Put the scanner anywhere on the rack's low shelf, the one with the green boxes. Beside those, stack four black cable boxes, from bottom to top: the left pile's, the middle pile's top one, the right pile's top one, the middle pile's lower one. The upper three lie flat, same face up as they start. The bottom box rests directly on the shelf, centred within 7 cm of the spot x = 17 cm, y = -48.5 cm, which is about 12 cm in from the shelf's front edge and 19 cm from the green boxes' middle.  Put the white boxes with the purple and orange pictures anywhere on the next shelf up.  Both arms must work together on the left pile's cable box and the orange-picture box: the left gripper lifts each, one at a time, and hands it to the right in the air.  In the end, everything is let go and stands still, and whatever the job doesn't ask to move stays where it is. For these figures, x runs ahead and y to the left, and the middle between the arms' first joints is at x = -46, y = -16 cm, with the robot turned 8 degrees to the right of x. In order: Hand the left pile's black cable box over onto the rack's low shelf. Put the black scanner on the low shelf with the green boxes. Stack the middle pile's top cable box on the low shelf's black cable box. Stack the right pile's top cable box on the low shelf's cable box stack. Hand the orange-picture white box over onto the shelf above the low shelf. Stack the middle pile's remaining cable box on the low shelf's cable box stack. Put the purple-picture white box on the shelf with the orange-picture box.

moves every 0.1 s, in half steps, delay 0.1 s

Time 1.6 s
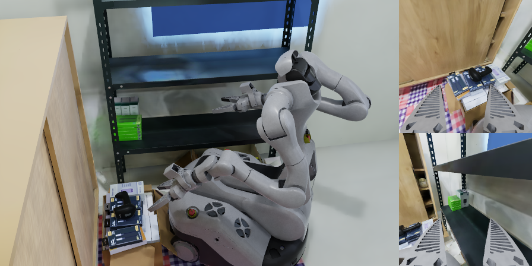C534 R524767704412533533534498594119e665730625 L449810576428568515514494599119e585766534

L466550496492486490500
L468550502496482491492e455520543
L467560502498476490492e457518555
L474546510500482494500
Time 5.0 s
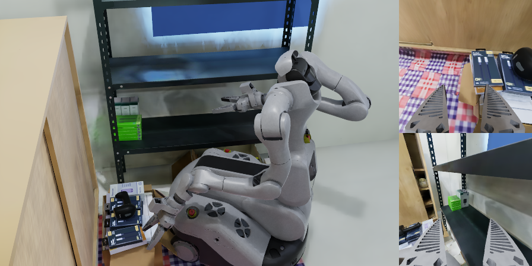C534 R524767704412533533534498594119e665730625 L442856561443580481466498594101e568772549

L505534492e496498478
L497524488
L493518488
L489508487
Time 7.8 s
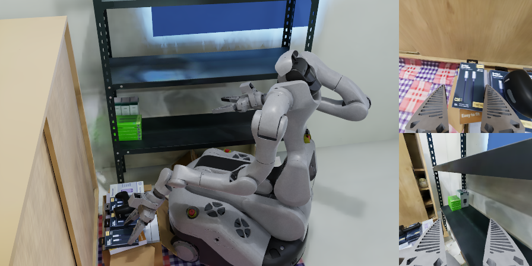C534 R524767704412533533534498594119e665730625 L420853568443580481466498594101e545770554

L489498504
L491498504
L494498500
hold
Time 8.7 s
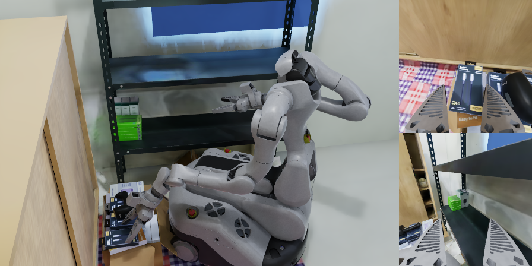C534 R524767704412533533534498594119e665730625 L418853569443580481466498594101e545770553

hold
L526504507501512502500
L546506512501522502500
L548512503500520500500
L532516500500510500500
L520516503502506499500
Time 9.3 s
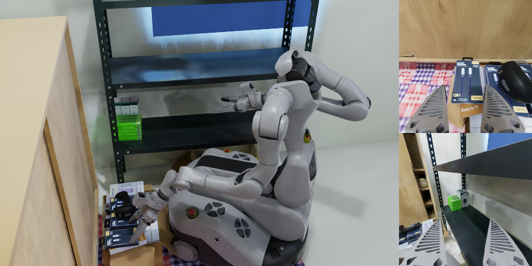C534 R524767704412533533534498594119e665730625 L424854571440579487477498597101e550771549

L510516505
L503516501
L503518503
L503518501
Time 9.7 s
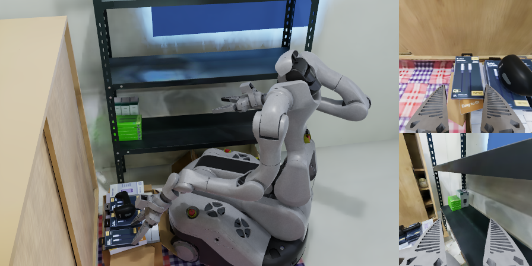C534 R524767704412533533534498594119e665730625 L426857571440579489478497597101e552771547

L500518500
L500516500
L498508501
L499502496500504500500
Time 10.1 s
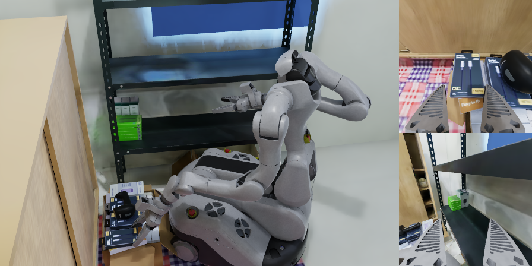C534 R524767704412533533534498594119e665730625 L426860571440579489478497597101e551771547

L499500492
L500506496
L501510504
L500510506
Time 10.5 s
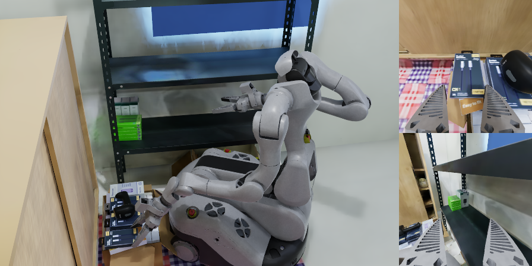C534 R524767704412533533534498594119e665730625 L425861571440579490479497598101e551771546

L501504504
hold
hold
hold
L501500502500502500461
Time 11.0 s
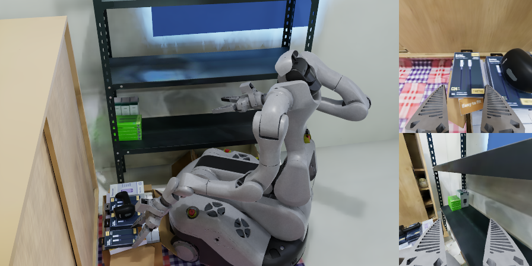C534 R524767704412533533534498594119e665730625 L425861571440579489479497598101e551770546

L501500502500502500461
L500502500500502500476
L500500500500500500476
L501500497498500501476
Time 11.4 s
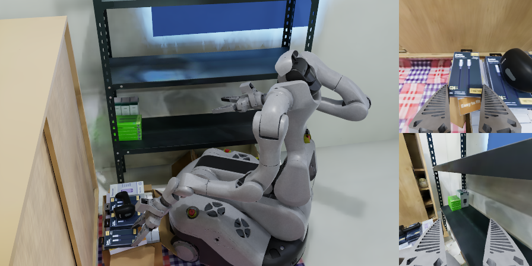C534 R524767704412533533534498594119e665730625 L425861571440579490480497598087e551771546

R478512483492496507500 L501480497
R456524465483490517500 L499458498
R455522466483490517500 L500456500
R454520471486492518500 L503456503
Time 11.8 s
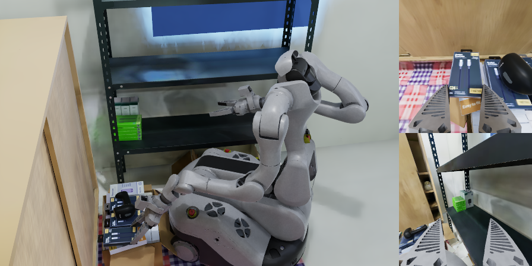C534 R518771699408529526530509595119e663734626 L425855571439579489480498598087e552771546

R448522465482490520500e478544521 L504452505
R453520469483492517500e481538523 L502458506504500499490
R453520467486490518500 L503462514510500498490
R446522461482488520500 L505458519515502500490
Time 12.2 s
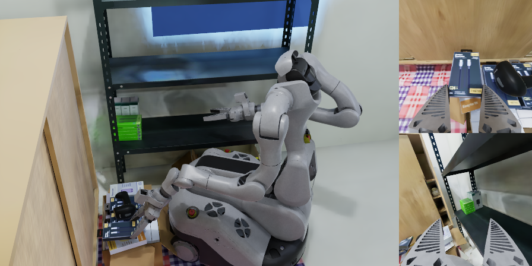C534 R509776693403520517522523595119e658742629 L425847572440579491480496598087e553771547

R454520471485490517500 L504462520513502501490
R452516470484492515500 L507466529519502499490
R445518464479490517500 L510464543528502500490
R457512472484490513500 L508470538524502501490
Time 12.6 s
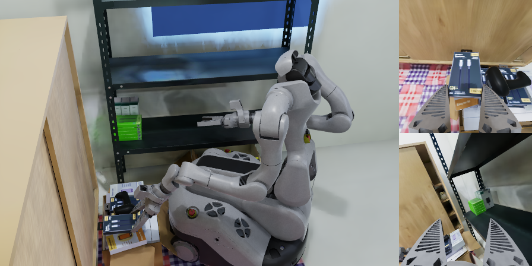C534 R500782686401511508512538592119e651749631 L426839576439579502481482597087e555771547

R455512473482490509500 L512470541526504501490
R445514464478488509500 L511462551534504500490
R459512471483490507500 L508472538523502499490
R457508472482490503500 L510470541526504501490e508498486
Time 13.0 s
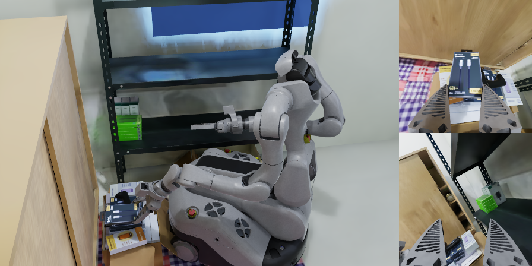C534 R492785681400506500503549587119e643756634 L428834583439578517482466592086e559771546

R445514464475486501500 L510458554535504501490e512498480
R436512458470482499500 L512454547537504501490
R438508462471480496500 L513452555539504500490
R439504466471480492500 L514452559540504499490
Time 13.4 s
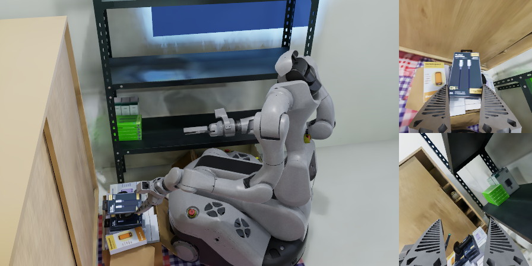C534 R481787674401506488495565575119e634762639 L430826593440570538484444581086e561771544

R439502466470480490500 L513450561541504501490e512496476
R439500466470480488500 L511452562541504501490e510494466
R440500468472480488500 L512460547537502501490
R439500466472478488500 L512458547539502500490
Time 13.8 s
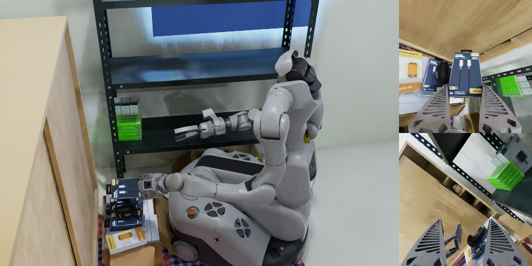C534 R470789667404510473492581559119e618769646 L432816605440556557487423562086e563771542

R439498466470478488500 L512454553540504499490
R440496468470480488500 L515454554540504499490e503496481
R439496466470480490500 L514452557540504499490e504496477
R439496466470480490500 L512458547539502500490
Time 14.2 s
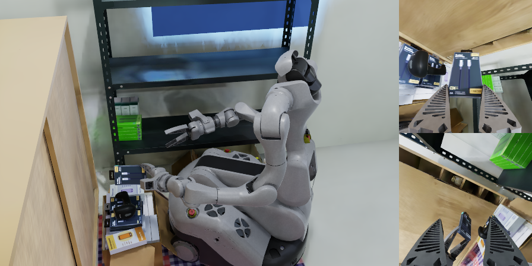C534 R459790661410511457493592539119e599771654 L434807617442537573489408538086e564771542

R438496468470480488500 L513456549539502500490
R443494469472482489500e413486558 L513456549538502498490
R450492472477484492500e433486559 L508462542532502498490e493500498
R461502487484488491500 L505466535526502501490e491498493
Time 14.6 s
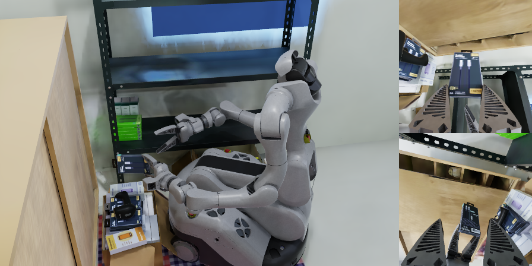C534 R448790654417507445496598519119e583769662 L437799627444518581489402515086e565771541

R476498494490494495500 L501482513515500500490
R483496489490494497500 L502488510513500499490
R482498488490492497500e479490534 L504482516513502501490
R482494488490492497500e479490538 L502480516513502501490
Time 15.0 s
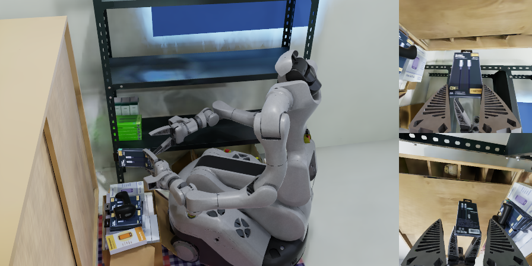C534 R444790651421505439499599510119e576767668 L438797630444510582489401505086e564771541

R483502505495496498500 L501484513511500500490
R486500501495498498500 L500486511508500499490
R487498499495498498500 L500486511509500501490
R488498496495496498500 L500484511509500501490e493498494
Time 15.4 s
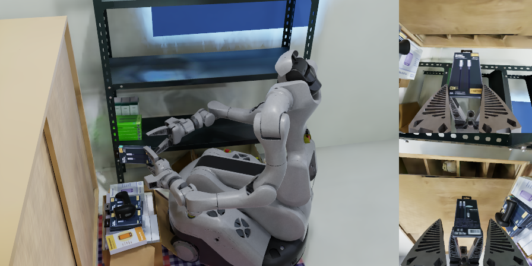C534 R441791652422505438501600507119e572765672 L438794632445505583489401499086e563771542

R491494493496496500500e491492525 L501490508508500499490e494498491
R491496493496496500500e495494526 L500490504508500499490
R492504507 L501494502
R494500507 L498494501
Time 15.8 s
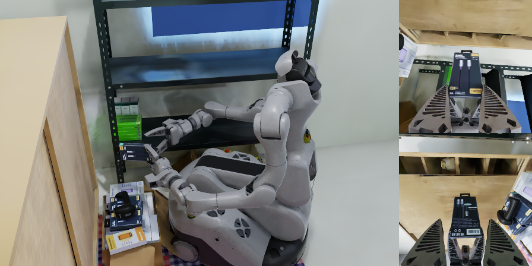C534 R440791650424503436501600504119e570764675 L438794634445502584489401495086e562771541

R496496501 L497492499
R496496501 L497492499
R498496501 L497494499
L497494499
L497494499
L497494499
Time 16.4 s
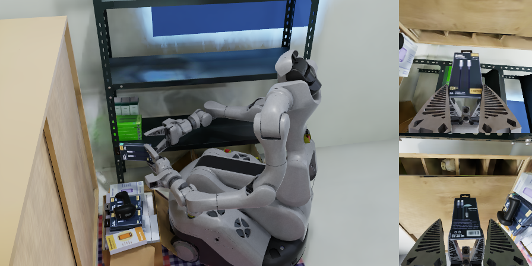C534 R439791650424503436501600503119e570763676 L438794634445502584489401495086e562771541

L497494499
L497494499
hold
hold
hold
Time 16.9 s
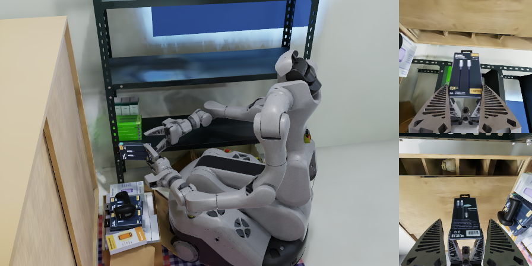C534 R439790651423503436501600503119e569763675 L438793634445501583489401494086e562771541

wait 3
R481502484
R465502471501502502500
R469498476
R474496482
R476500482501502502500
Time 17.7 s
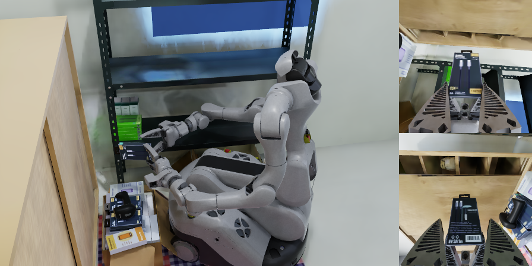C534 R434791646423503436501600503119e567762673 L438793634445501583489401494086e562771541

R476498482
R484498487
R486498491
R487500490
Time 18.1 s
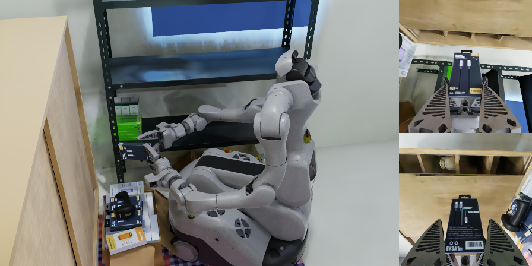C534 R431791643422502437500600504119e565761672 L438793634445501583489401494086e562771541

R488500492
R491498493
R491498493
R491500493
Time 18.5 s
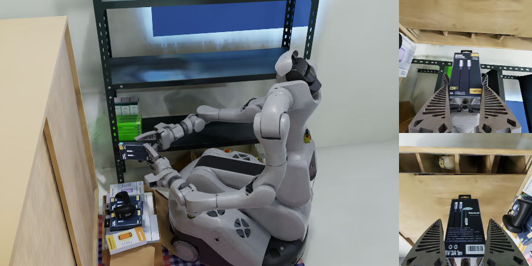C534 R429791641422502437500600503119e563760671 L438793634445501583489401494085e562771541

R489500494
R492500497501500502460
R497498497501500502460
R500500500501500502462
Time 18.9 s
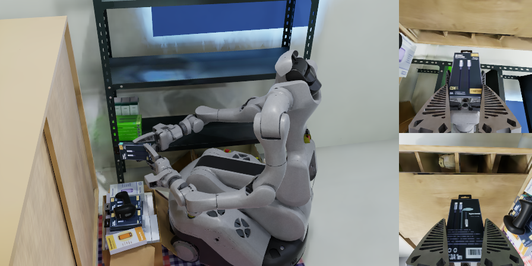C534 R428791641422502437499600503099e562760671 L438793634445501583489401494085e562771541

R498500501501500502464
R500500500500500500464
R500500500502500499464
hold
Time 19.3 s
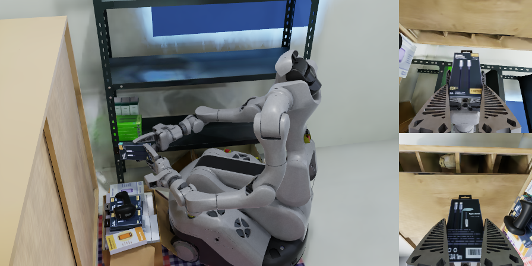C534 R427791641422502437499600504098e562760671 L438793634445501583489401494085e562771541

hold
hold
hold
hold
L503500501500500500527
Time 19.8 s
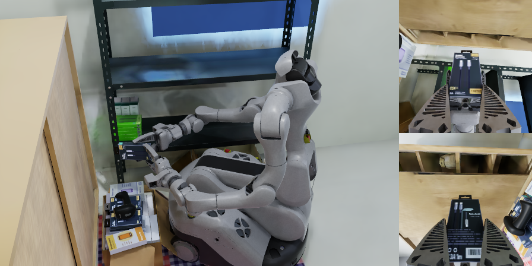C534 R427791641422502437499600504098e562760671 L438793634445501583489401494085e562771541

L503500501500500500527
L501500502500500500523
hold
hold
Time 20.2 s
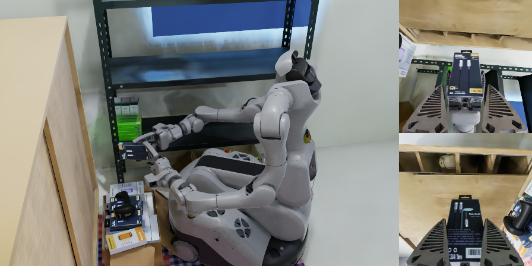C534 R427791641422502437499600504098e562760671 L438793634445501583489401494111e562771541

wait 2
L504502471
L505504440498502501500
L506504422
R512506521513506499490 L500516444488506509500
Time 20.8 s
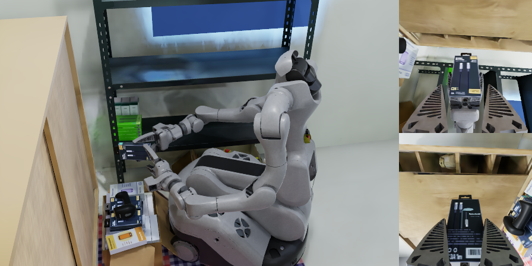C534 R427791641422502437499600504098e565761670 L439793625445501584490401495111e561769536

R526512544528514500490 L492526464481512516500
R536512553534518500490 L486530480474516521494e435468437
R536516555534520500490 L480530486472518522494e429464444
R536514555534520500490 L474534482470516522493
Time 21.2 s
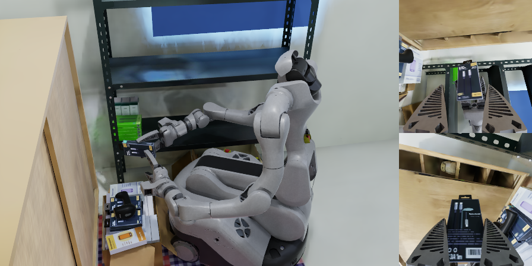C534 R433792650416515448501596526098e576767667 L438798622454509589503401511105e552764527

R537516556535520497490 L472528483473516524500
R536514559533520498490 L473526485473516524494
R533514558534520500490 L470526484471516524500
R533514556534520500490 L471526486471516524495
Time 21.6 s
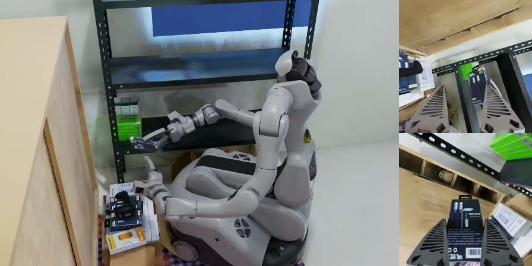C534 R440795661410527465507587549098e590771662 L434805620464520591520406528098e540758521

R536512553534520500490 L471524486471516524500
R536512555534520500490 L471524486473516524494
R536512553534520500490 L470522488473518525500
R534512553533518498490 L469524486473518525494
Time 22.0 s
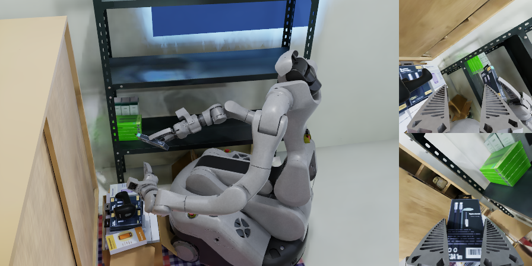C534 R446797671407534486516572568098e601772658 L431811619472533590539418542090e530751519

R534510553533518496490 L467520487472516526500
R528510556532518494490 L469520486471516524495
R526510554529518493490 L472520489473518525500
R523512558527518487490e504498483 L470520488473518525494
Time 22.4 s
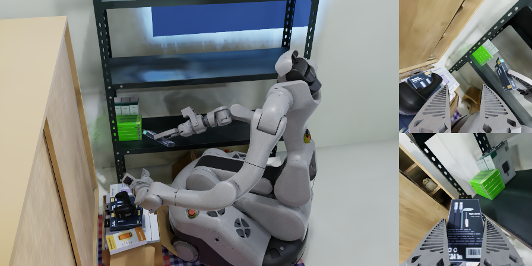C534 R452800682408539506528553580098e607772656 L427817618477546586557435550084e521746519

R518512557524518484490e492498484 L470522488473516525500
R511512551521516481490 L470520490473516525495
R506510554520516479490 L473522491473518524500
R501508558518516476490 L471518492475518523494
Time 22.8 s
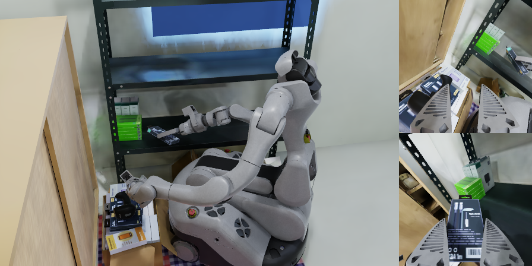C534 R456803694417549525545535583098e603771654 L424823617479559578573456553077e515741521

R498510556515516473490 L469516491475518525500
R495510558514518469490 L471520492473518525494
R492508561514518469490e390474472 L474522493473518525500
R488508558512516472490e392466471 L472520494475516525495
